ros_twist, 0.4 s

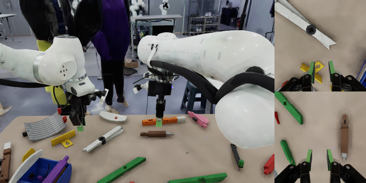R 585 -87 100, -38 9 -92, 91 -11 -39, 35. L 558 216 106, 1 -1 -100, -100 -1 -1, 32. Camera -90 -28 567, 90 3 -44, 3 -100 -2

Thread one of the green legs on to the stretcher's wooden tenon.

right_twist: {linear: {x: 0.070, y: 0.009, z: -0.064}, angular: {x: -0.12, y: -0.60, z: 0.22}}
right_gripper: {position: 0.035}
left_twist: {linear: {x: 0.000, y: 0.000, z: 0.000}, angular: {x: 0.00, y: 0.00, z: 0.00}}
left_gripper: {position: 0.032}
